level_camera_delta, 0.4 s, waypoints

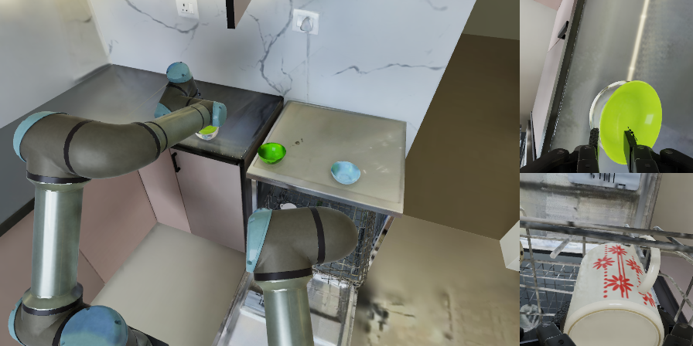R 46 1063 731, 12 91 40, -96 0 27, 77. L -242 709 1047, 6 90 43, 11 -43 89, 27. Camera 199, 0 69 73, 100 0 0

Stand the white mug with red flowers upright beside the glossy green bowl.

R500415503500500500459 L500500500500500500499
